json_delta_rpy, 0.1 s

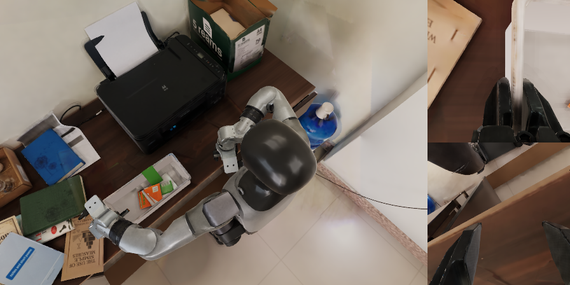R 167 -23 64, -2 0 -100, 41 91 -1, 56. L 224 410 33, 36 -7 -93, 11 -99 11, 7. Camera -69 200 896, 34 -25 -91, -58 -81 0

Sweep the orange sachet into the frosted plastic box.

{"left": {"position": {"x": 0.5, "y": 0.0, "z": 0.0}, "rotation": {"roll": -0.1, "pitch": 0.0, "yaw": 0.2}, "grip": 0.00}}
